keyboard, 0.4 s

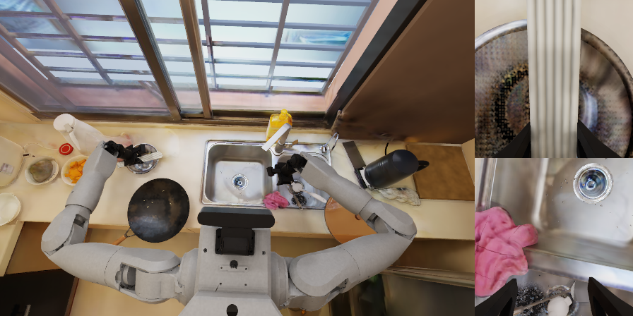R 228 1189 355, -35 93 -13, -15 9 99, 62. L -519 1214 470, 37 92 9, 29 -2 -96, 36. Camera 1281, 1 93 37, 100 -1 0

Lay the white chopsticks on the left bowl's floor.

R> d14 r18 s4 z7 L> r11 x3
